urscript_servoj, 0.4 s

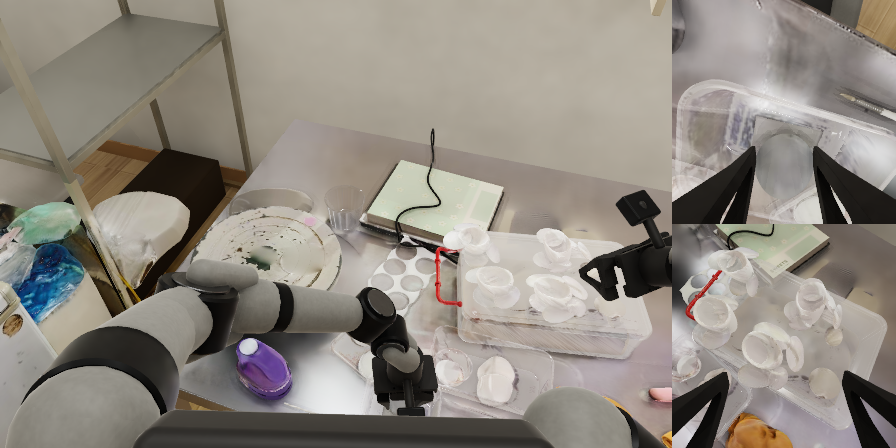R joints 8 55 33 -121 27 59 -49, 487 -401 254, 64 29 -71, 42 -91 1, 90. L joints -56 2 -92 -64 -34 -19 -55, 357 -79 32, -7 -1 -100, -7 100 0, 45. Camera -92 -7 906, 71 5 -70, 4 -100 -3
servoj([0.1483, 0.9603, 0.5725, -2.1157, 0.4653, 1.0244, -0.8465]) # right
rq_move(1) # right
servoj([-0.9782, 0.0282, -1.6132, -1.1247, -0.5966, -0.3338, -0.9678]) # left
rq_move(127) # left

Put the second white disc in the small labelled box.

servoj([0.1448, 0.9611, 0.5724, -2.1155, 0.4653, 1.0234, -0.8469]) # right
servoj([-0.9684, 0.0177, -1.6146, -1.1120, -0.6001, -0.3438, -0.9678]) # left
rq_move(85) # left
